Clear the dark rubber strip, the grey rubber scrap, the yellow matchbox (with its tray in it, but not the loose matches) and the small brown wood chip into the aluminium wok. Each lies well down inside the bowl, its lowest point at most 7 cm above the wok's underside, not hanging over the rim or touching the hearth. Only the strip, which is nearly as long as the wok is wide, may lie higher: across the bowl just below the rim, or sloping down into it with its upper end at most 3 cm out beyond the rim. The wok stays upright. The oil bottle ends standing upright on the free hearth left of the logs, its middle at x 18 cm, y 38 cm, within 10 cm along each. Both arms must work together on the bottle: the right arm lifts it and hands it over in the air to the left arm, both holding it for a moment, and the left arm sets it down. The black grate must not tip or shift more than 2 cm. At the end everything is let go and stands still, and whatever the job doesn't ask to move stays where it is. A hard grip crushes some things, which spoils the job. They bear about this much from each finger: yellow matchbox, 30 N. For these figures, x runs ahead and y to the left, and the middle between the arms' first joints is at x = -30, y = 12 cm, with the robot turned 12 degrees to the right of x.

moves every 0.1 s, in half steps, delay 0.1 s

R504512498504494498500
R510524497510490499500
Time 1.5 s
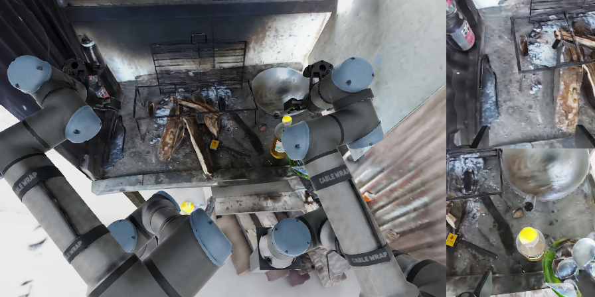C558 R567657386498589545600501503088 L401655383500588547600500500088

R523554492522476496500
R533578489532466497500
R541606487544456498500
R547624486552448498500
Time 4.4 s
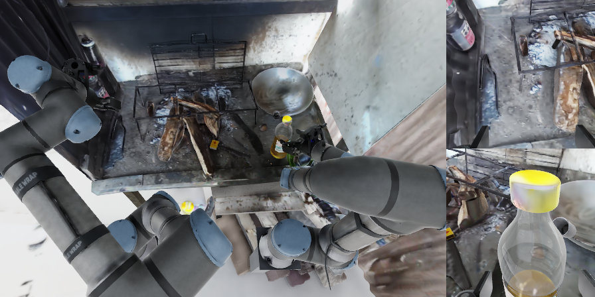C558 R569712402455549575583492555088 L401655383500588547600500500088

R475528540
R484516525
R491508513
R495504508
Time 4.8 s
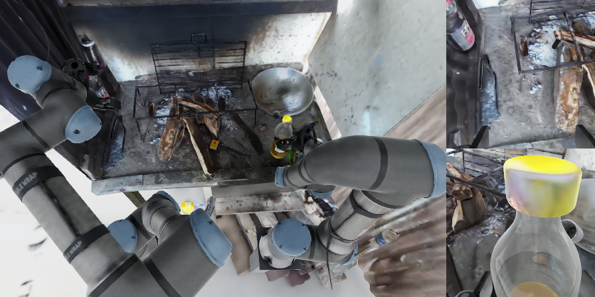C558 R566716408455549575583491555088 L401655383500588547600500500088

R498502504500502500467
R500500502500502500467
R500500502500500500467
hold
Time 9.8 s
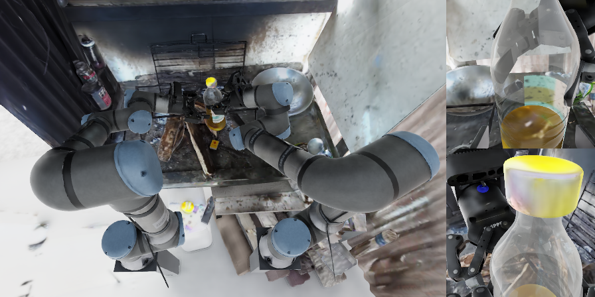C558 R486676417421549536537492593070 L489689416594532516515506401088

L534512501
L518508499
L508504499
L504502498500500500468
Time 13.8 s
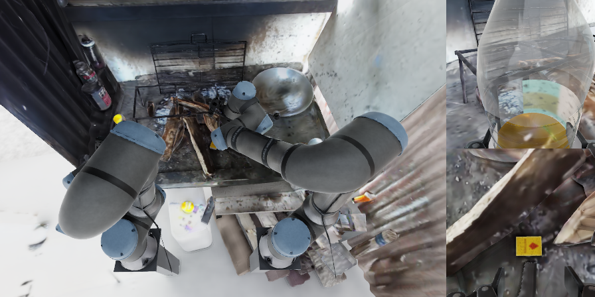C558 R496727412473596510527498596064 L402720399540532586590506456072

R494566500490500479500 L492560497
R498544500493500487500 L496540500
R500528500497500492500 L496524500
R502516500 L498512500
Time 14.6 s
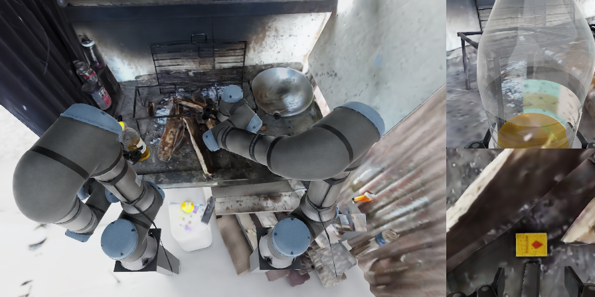C558 R495736412483598505527500596064 L400729399538531587591506459072

R502502498
hold
hold
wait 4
R496516502 L500500500500500500515
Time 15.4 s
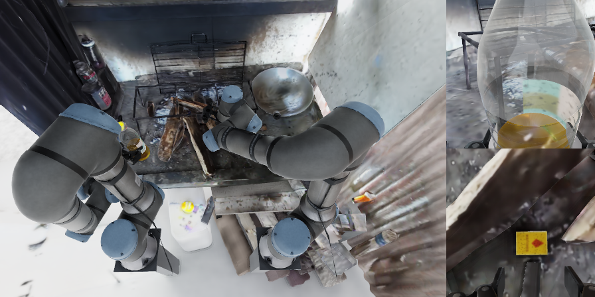C558 R495737412484599505527500596064 L400730399537531587591506459072

R494532503 L500500500500500500515
R488564505 L500500500500500500515
R483592507 L500500500500500500515
R481596507 L497496490500500500512
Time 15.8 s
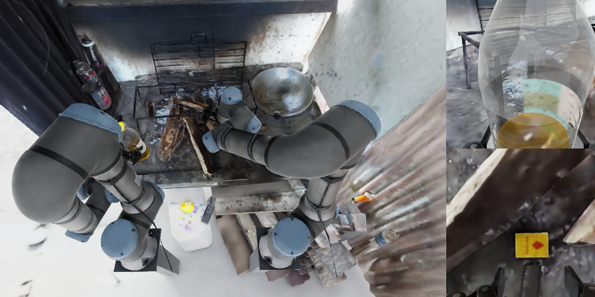C558 R494740412484599505527500596064 L400730399537532587591506459081

R483594507 L492490479
R486578505 L485484465
R490562503 L479478456
R494540502 L476472446
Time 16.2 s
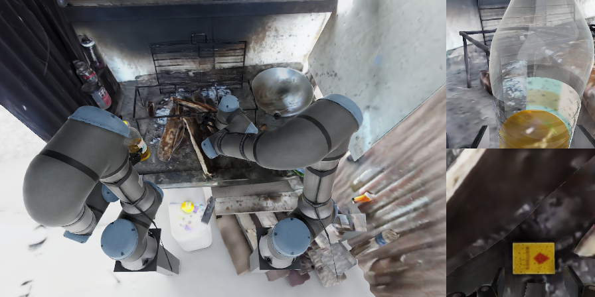C558 R492752413484599505527500596064 L399729396537532587591505459087

R496524502 L473466438
R498512502500500500488 L472454429
R498506502500500500488 L470444425
R500504502500500500483 L475442434
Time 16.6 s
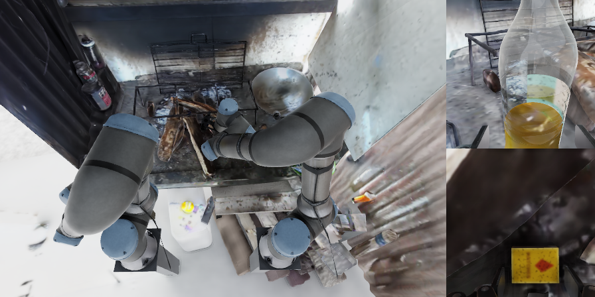C558 R492755413484599505527500596064 L396726389537532587591505459087

R500502502500500500483 L480444444
R500500502500500500489 L487458463
R500500502500500500495 L492472477
L495484488
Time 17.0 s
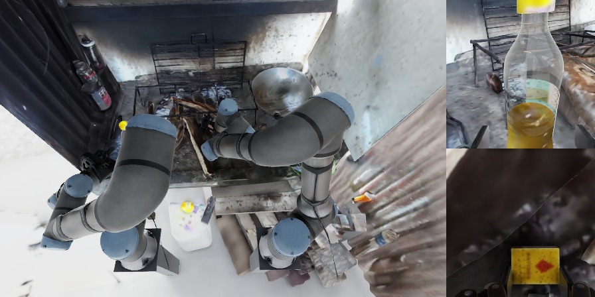C558 R492755413484599505527500596048 L393719382537532587591505459087

L498492496
L498496498
hold
hold
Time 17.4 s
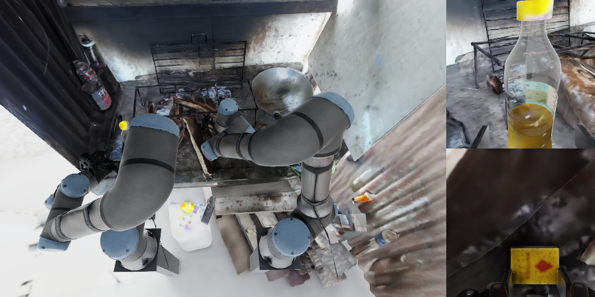C558 R492755413484599505527500596048 L393718381537531587591506459087

hold
R504482498
R506462498
R516426499
R522396502
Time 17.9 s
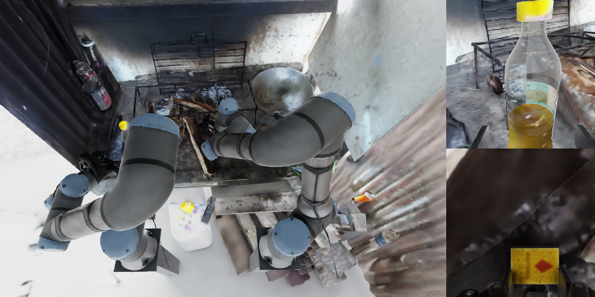C558 R492754413484599504527500596048 L392718381537532587591506459087

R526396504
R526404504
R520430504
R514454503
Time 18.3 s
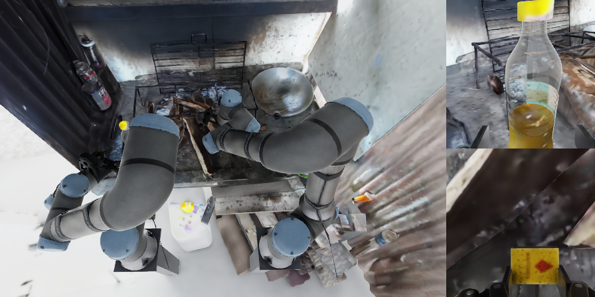C558 R495743413484599504527500596048 L392718381537532587591506459087

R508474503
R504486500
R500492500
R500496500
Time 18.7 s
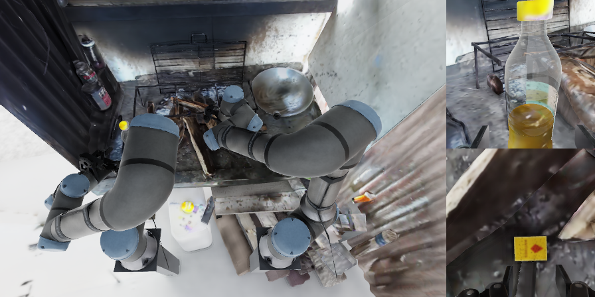C558 R496738414484599505527500596048 L393718381537532587591506459087

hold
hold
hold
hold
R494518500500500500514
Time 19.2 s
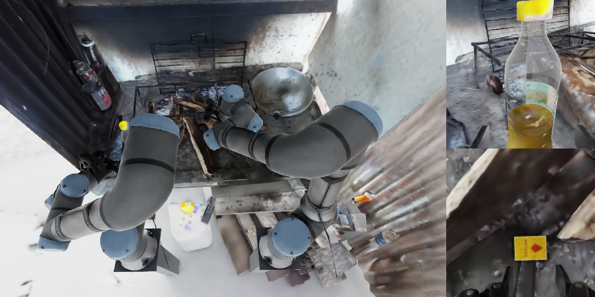C558 R496738414484599505527500596048 L393718381537531587591506459087

R492532501500500500514
R486564501500498500514
R482588501500498500514
R482594501500498500508
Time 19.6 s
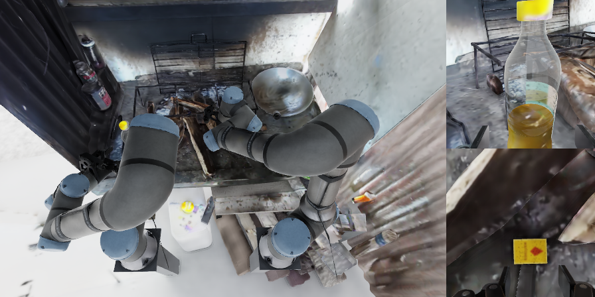C558 R495741414483598505527500596057 L393718381537531587591506459087

R484592501
R488576501
R492560499
R494542500
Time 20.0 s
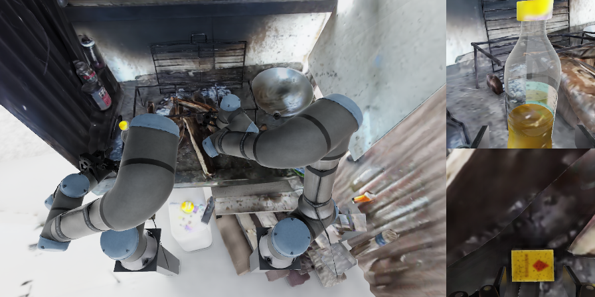C558 R493751414483598505526500596061 L393718381537531587591506459087

R496526498
R498516498498500500491
R500508498498500500491
R500506498498500500486
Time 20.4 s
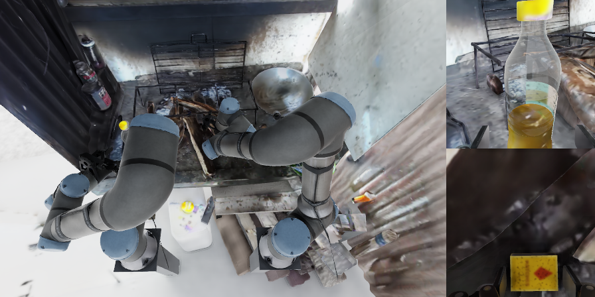C558 R493755414483598505526500597061 L393718381537531587591506459087

R500504500498500500486
R500504500500500500490
R502502500500500498495
hold
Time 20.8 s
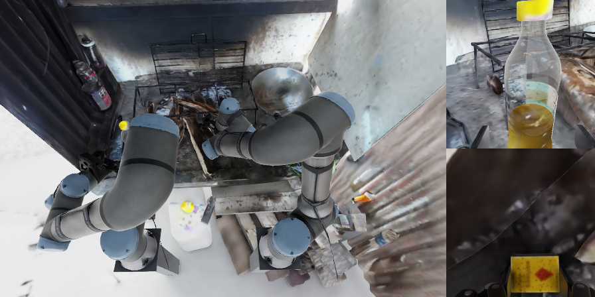C558 R493755414483598504526500596048 L393718381537531587591506459087

hold
hold
hold
hold
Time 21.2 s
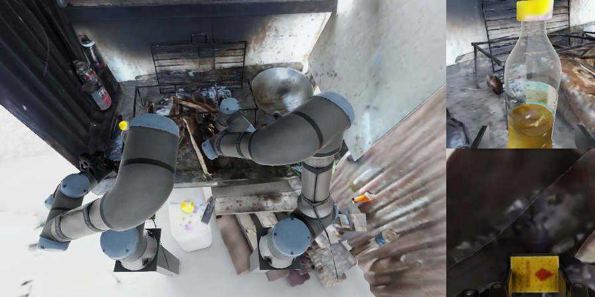C558 R493756414484599505526500597048 L393718381537532587591506459087

hold
R502482498
R506462498
R516428499
R522396504
R526394504
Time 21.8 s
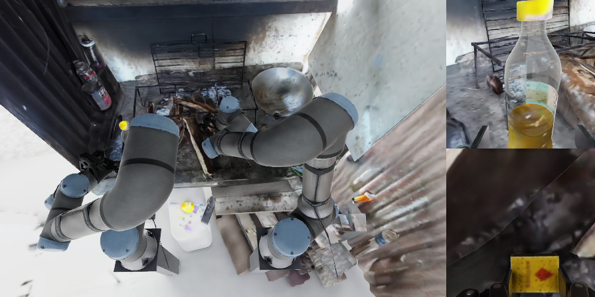C558 R494751414484599504526500596048 L393718381537532587591506459087

R526400506
R520428504
R514452503
R508472503
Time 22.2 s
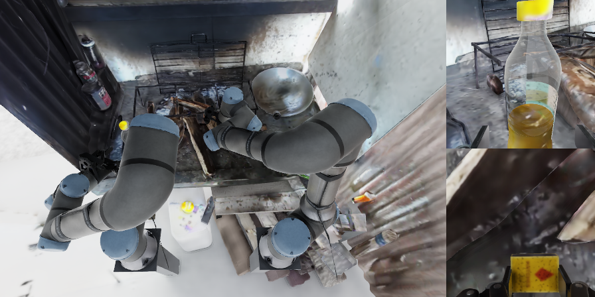C558 R497741415484599504526500596048 L393718381537532587591506459087

R502484502
R500490502
R498494500
hold
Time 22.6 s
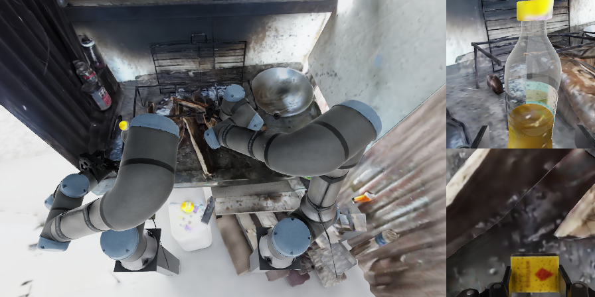C558 R498738415484599504526500596048 L393718381537532587591506459087

hold
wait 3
R512486503500504500500
R522470506500506500500
R556440525500516500500
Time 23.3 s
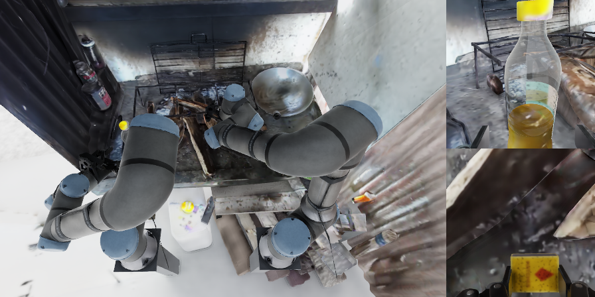C558 R498737415484599505527500596048 L393718381537532587591506459087

R587416543500524500500
R619404568500532500500
R645400588500538500500
R662406608500542500500
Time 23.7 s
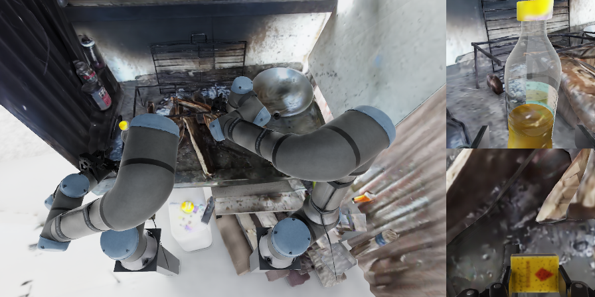C558 R508728421484599506537500593048 L393718381537532587591506459087

R671414618500544500500
R676426627500544500500
R680440633500546500500
R681462639500544500500
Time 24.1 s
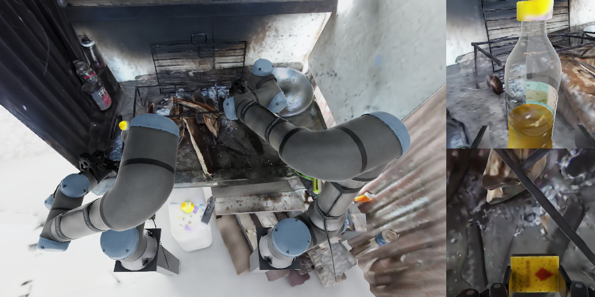C558 R526719433485598509551500586048 L393718381537532587591506459087

R681482645500544500500
R676512649498542500500
R670536652498540500500
R660566652498536500500
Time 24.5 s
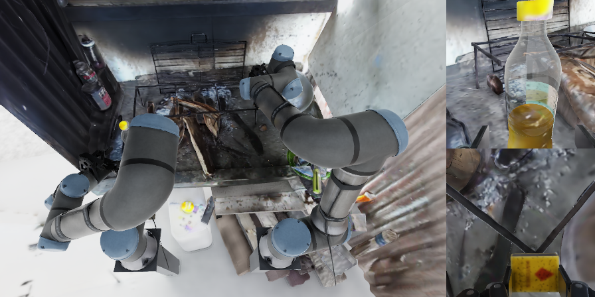C558 R547716451487598512566500575048 L393718381537532587591506459087

R652588649500534500500
R641612646500530500500
R631630643500528500500
R616638632500524500500
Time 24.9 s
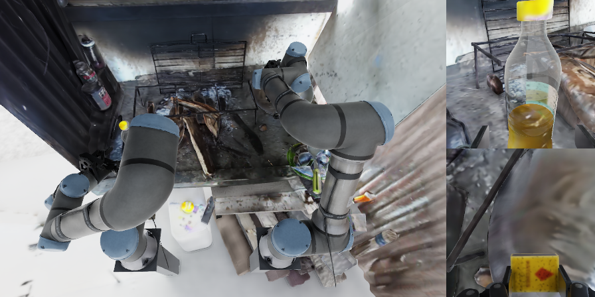C558 R565725469489598513576500565048 L393718381537532587591506459087

R602642623500522500500
R582626601500516500500
R566610582500514500500
R547584560500510500500
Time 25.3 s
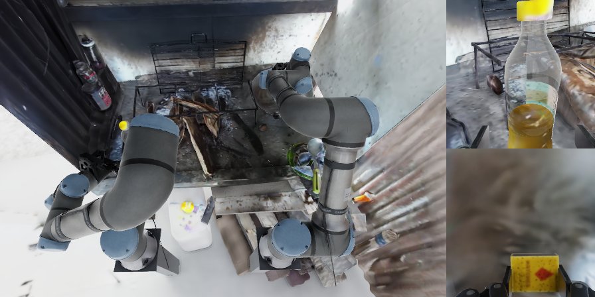C558 R577741484490598514581500558048 L393718381537532587591506459087

R537566543500506500500
R524544528
R515526515
R509516509
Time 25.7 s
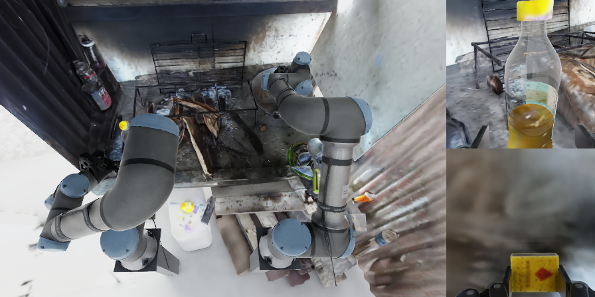C558 R582749490490598515583500556048 L393718381537532587591506459087

R506508504
R504506502
R504504500
hold
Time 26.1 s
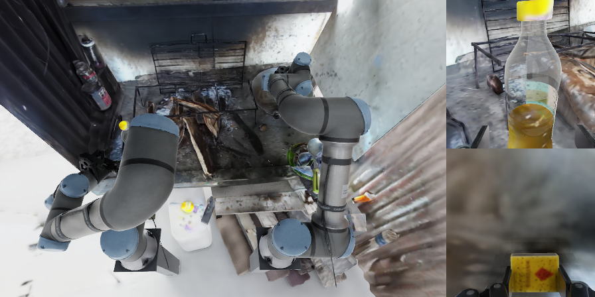C558 R582750490490598515583500555048 L393718381537532587591506459087

hold
hold
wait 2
R498498500500500500522
R498498500500500500522
